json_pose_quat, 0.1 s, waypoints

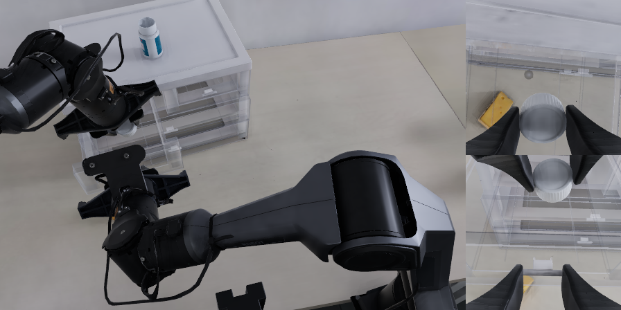R 253 101 178, 83 12 -55, 15 -99 2, 29. L 337 109 218, 37 -8 -93, 24 -95 18, 34. Camera -109 -3 730, 56 -10 -82, -17 -98 0
{"right": {"position": [0.253, 0.101, 0.178], "rotation": [0.027, -0.877, -0.072, -0.474], "gripper": 0.029}, "left": {"position": [0.337, 0.109, 0.218], "rotation": [0.067, 0.972, 0.135, 0.179], "gripper": 0.034}}

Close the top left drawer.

{"right": {"rotation": [0.024, -0.880, -0.073, -0.469], "gripper": 0.020}, "left": {"position": [0.342, 0.110, 0.188], "rotation": [0.038, 0.979, 0.135, 0.145], "gripper": 0.000}}
